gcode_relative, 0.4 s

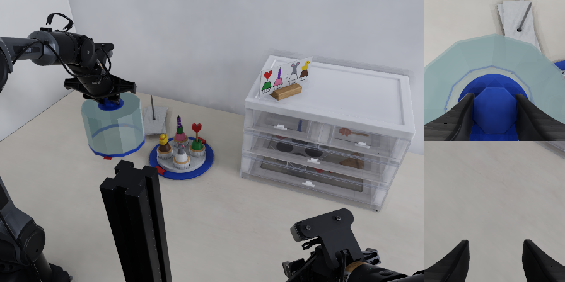R 153 -153 150, 52 49 -70, 68 -73 -1, 45. L 407 382 187, 51 15 -84, 28 -96 0, 32. Camera -199 -140 657, 72 30 -62, 38 -93 0

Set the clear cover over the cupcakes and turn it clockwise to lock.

T1 G91 G1 X0.0 Y0.0 Z0.0 A0.0 B0.0 C0.0 S45.1
T2 G91 G1 X24.3 Y-57.1 Z39.2 A0.4 B-0.6 C-2.8 S14.6
